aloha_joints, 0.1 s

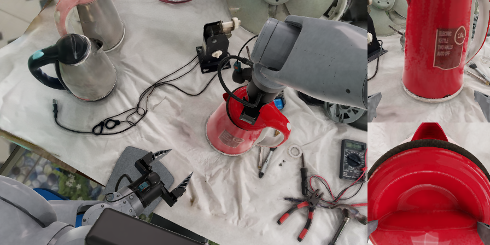R joints 30 -80 -58 -91 86 37 31, 412 -77 256, 0 -3 -100, 99 -14 0, 82. L joints 116 -38 -33 -117 -16 -13 37, 228 55 157, 83 -42 -35, -45 -89 0, 82. Camera 97 -5 942, 30 11 -95, 34 -94 0
[2.018, -0.666, -0.581, -2.048, -0.281, -0.225, 0.647, 0.99, 0.524, -1.390, -1.009, -1.596, 1.500, 0.651, 0.541, 0.99]

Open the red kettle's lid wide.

[2.018, -0.666, -0.581, -2.048, -0.281, -0.225, 0.647, 1.00, 0.520, -1.391, -1.013, -1.596, 1.501, 0.649, 0.535, 1.00]
